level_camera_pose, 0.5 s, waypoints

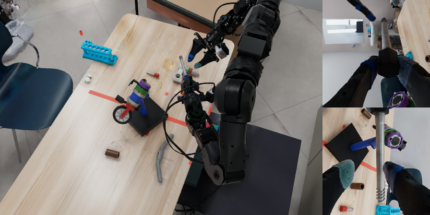R 120 989 863, -66 43 -61, -59 -80 8, 33. L 90 983 782, -13 16 98, 6 99 -15, 21. Camera 1240, 0 83 56, 100 0 0
R530747466434543439441420508033 L523746446487516598506599485021

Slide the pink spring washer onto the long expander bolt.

R538767470441573467420444521042 L514739437507491599506599509000
